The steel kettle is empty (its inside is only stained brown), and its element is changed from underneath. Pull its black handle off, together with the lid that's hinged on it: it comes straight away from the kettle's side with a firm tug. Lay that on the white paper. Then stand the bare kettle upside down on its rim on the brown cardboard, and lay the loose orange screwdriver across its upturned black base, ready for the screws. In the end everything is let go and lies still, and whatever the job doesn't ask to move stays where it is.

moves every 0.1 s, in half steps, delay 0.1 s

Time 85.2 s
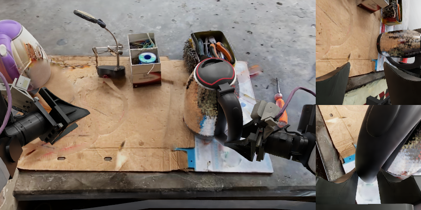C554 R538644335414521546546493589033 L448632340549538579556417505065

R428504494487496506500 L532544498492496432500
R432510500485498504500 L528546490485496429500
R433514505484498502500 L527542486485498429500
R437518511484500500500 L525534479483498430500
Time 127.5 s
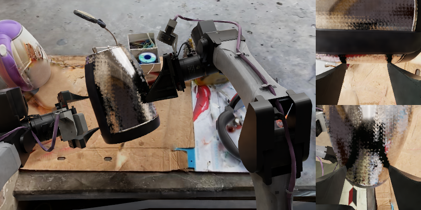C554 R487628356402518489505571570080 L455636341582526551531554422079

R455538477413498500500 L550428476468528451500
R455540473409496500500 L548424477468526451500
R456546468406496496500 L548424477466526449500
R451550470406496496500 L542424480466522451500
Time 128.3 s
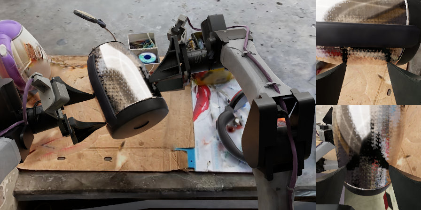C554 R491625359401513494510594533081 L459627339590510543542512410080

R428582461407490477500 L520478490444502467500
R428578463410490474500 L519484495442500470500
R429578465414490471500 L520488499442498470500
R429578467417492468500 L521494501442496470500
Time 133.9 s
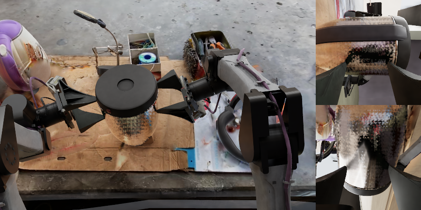C554 R494641353410541484520506402080 L455638352591498542496400504079

R501516502495502491500 L502506506
R501516502495502491500 L502506506
R502518501495502491500 L502506506
R502518501495502489500 L502506506
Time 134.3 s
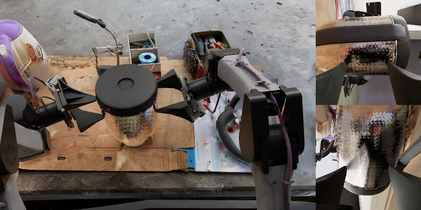C554 R494641352410540484520507402080 L455638351591498542496400504079

R504518499495502489500 L503506503
R506518498495502489500 L502506501
R509518495495502489500 L501506498
R511520495495502489500 L499506496
R515522496495502489500 L495504497502496501500
R520526497493502489500 L489504499502494501500
R529528499493502483507 L481496513502486501500
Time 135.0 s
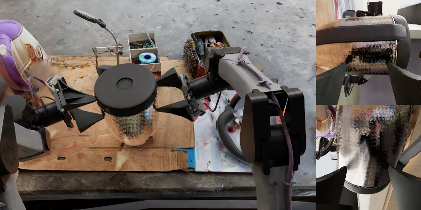C554 R494639352410540484521508402080 L455638351591498541496400504079

R536528505496502478507 L472488528502476501500
R551532513503502464505 L464476551507460502500
R568540521508504452500 L454466568514446505500
R581556518518500443471 L453460571514436507500
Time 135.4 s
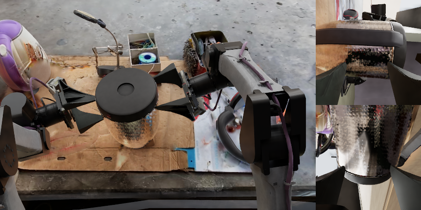C554 R494632350409538482522506403087 L454638352590499544495401509079

R591572515527498437471 L454462566512430507500
R601582512531496432484 L454464560510428508500
R611588512535496429500 L454466560510426506500
R619588512534496427500 L450470559508424506500
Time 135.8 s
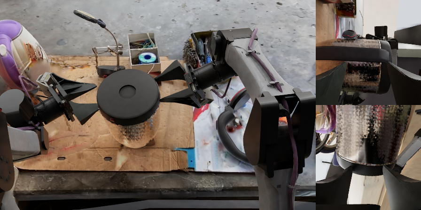C554 R499628350416553487528521406058 L453632359575499566495400505079

R625586510534496427500 L445472558505422505500
R634588512532496425500 L444480548505436505500
R618592514518500435500 L444486538505452505500
R605598520506504445500 L445498527503464505500
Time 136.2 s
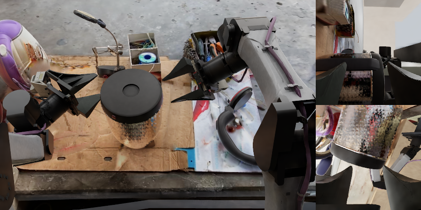C554 R505627349425565495536535414058 L453629364560499580495400503079

R613600520507504442500 L451500519501472504500
R607596521502506446500 L456500514501476504500
R629592517511506439500 L459498511501478504500
R619588520506508445500 L467498509503482503500
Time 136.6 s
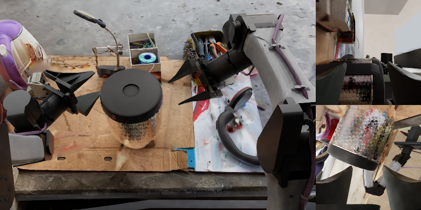C554 R510628349431572499543540419058 L451629365554500584495400503079

R637586515513506439500 L471496508503486503500
R623590517505508443500 L479500506501492502500
R610594518499510449500 L488498503
R627598518502508444500
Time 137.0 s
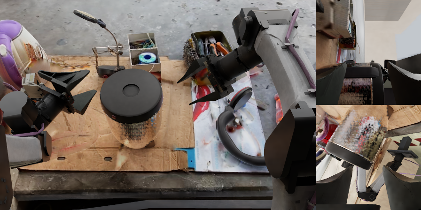C554 R516627349437577505548544424058 L448629366549500587497400502079

R623598517498510447500
R617594519497512449500
R633590516504510445500
R624590515501510448500
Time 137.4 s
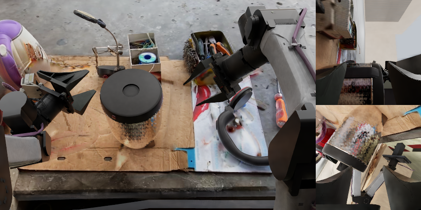C554 R521628349442581509553546429058 L447629366549500587497400502079

R618588514495512452500
R634592514500510446500
R626594514496512447500
R619590512493514450500
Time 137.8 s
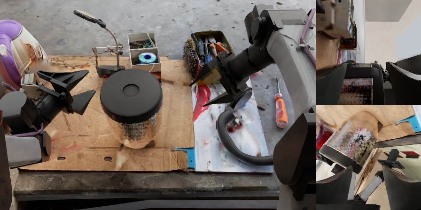C554 R525629349446583514557548433058 L447629366549500587497400502079

R636588511500512446500
R627588512497512449500
R622586509493514452500
R612584509490516455500
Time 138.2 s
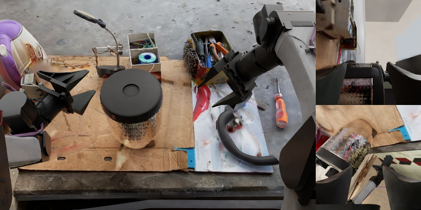C554 R530629350450585518561549437058 L447629366549500587497400502079

R635592508496512447500
R633590510495514450500
R624584508491516453500
R638588507496514447500
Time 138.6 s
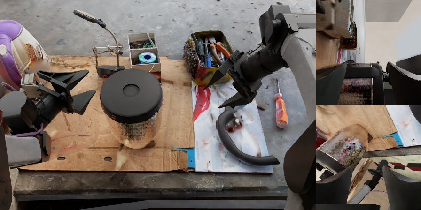C554 R535630350454586522564549441058 L447629366549500587497400502079

R630588505493514450500
R625582502490516453500
R619580503488516454500
R640590504494514448500
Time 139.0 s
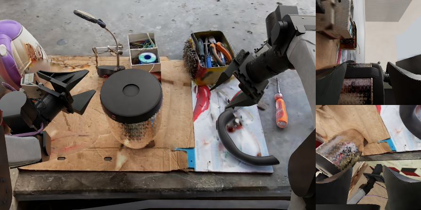C554 R539631351458587526568549446058 L447629366549500587497400502079

R638588505495516450500
R630584498490518453500
R640586498492516448500
R632584500491516451500
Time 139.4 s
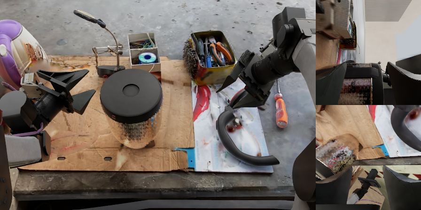C554 R544633352462587531572548451058 L447629367549500587497400502079

R627582495486518454500
R623580496486518456500
R645588499495516450500
R640586498493518450500
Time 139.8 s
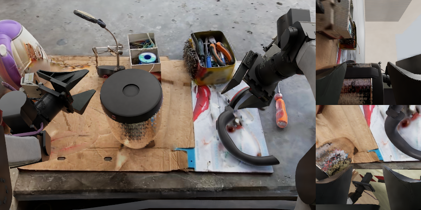C554 R548635353466587535576547456058 L447629367549500587497400502079

R630580490486520454500
R639586494489518451500
R633584495490518453500
R627580489484522457500
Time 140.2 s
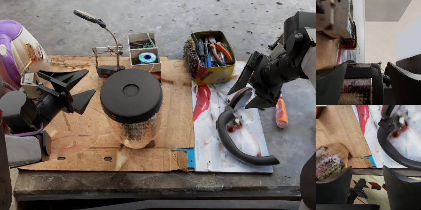C554 R555637354471587541581545462058 L447629367549500587497400502079

R623576486484522457500
R644584495493518450500
R641582493491520453500
R630580484482524457500
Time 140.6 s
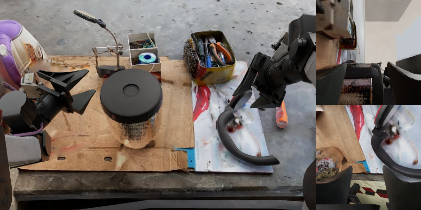C554 R558638356475586545584543466058 L447629367549500587497400502079

R641586485488520454500
R634582489488522456500
R627578480483524459500
R620576478481526460500
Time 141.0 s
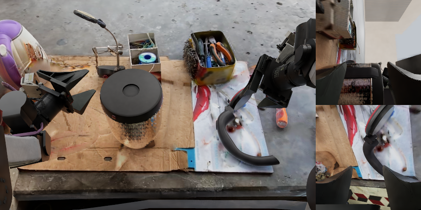C554 R564641357479585549587539471058 L447628367549500587497400502079

R640582490491522453500
R638582488490522453500
R628578476481526460500
R640584481486524454500
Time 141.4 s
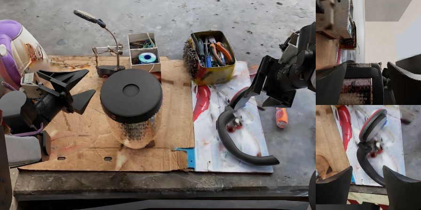C554 R567642359482582554590536476058 L447628367549500587497400502079

R634580483487526458500
R628578474481528461500
R618574470478530464500
R634578481489526457500
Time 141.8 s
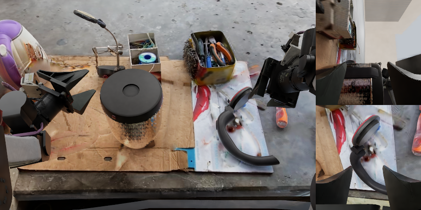C554 R571644361485581557593532480058 L447628367549500587497400502079

R631578479487528458500
R624576469480530464500
R629576472483528461500
R626572475484530463500
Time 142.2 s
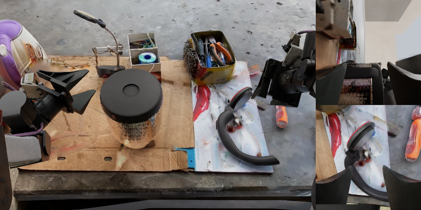C554 R574645363488578561595528484058 L447628367549500587497400502079

R633578473483530461500
R625574471482532463500
R620574468481532466500
R624576467481532466500
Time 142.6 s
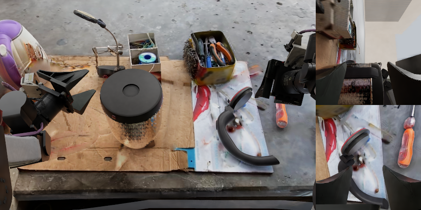C554 R577646365490576565596523488058 L447628367549500587497400502079

R622574467481534466500
R626576466482534465500
R624576467482534465500
R621574464479534468500
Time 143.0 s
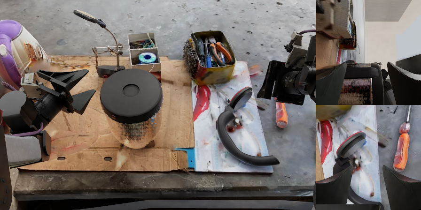C554 R580647366492573568598520490058 L447628367549500587497400502079

R621572464479536468500
R621572466481536468500
R623576465481536468500
R618576460480536470500
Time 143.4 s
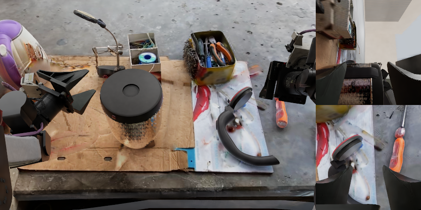C554 R582647368494571570598516493058 L447628367549500587497400502079

R620576462480536470500
R620576462480536470500
R618574460478538473500
R613576457477538475500
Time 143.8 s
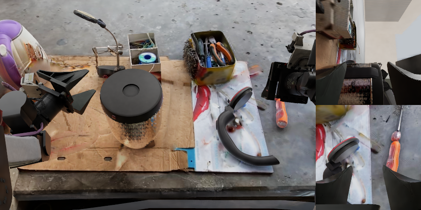C554 R584647369495569572599513495058 L447628367549500587497400502079

R608574457475540476500
R608574457475540476500
R608574457475540478500
R607574457475540478500
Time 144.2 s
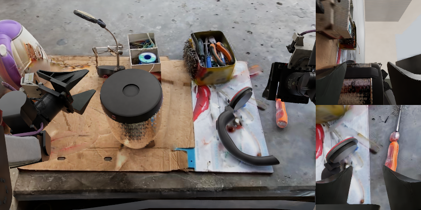C554 R585648368496570572599512494058 L447628367549500587497400502079

R595568462477536477500
R575558472480530478500
R554542477483524482500
R543520484489520482500
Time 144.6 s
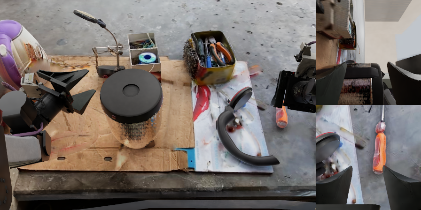C554 R593654365504574567599508485058 L447628367549500587497400502079

R539506490494516485500
R531502492494512487500
R523502494495510491500
R514502496498506492500
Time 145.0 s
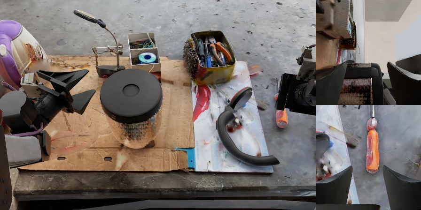C554 R596656363511576565598503480058 L447628367549500587497400502079

R508500498
hold
hold
hold
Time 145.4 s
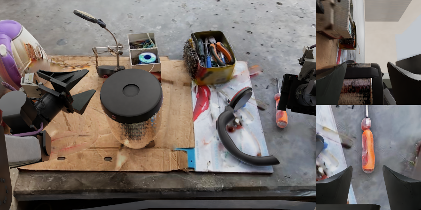C554 R598656363515576564597500478058 L447628367549500587497400502079

hold
R496500501
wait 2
R500524516504498501500
R502544532506498500500
R500548523
R494554516499498502500
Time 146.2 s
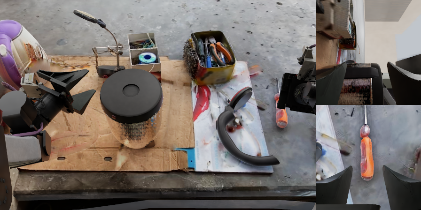C554 R599660366516573566597499478058 L447628367549500587497400502079

R495542520
R498536523
R495532514499498504500
R495524514
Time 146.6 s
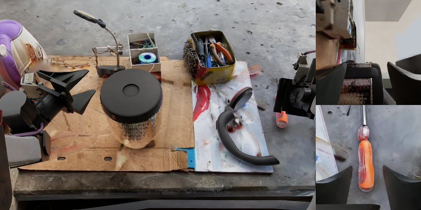C554 R600666368516573566597499478058 L447628367549500587497400502079

R496516518
R496514518
R494516518
R495510520
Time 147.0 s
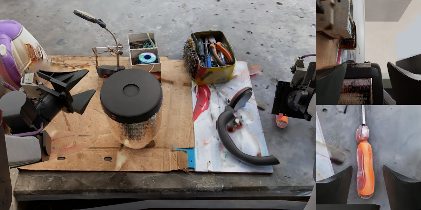C554 R600670369516574566597499478058 L447628367549500587497400502079

R495506522
R496506524
R495506520
R494506516
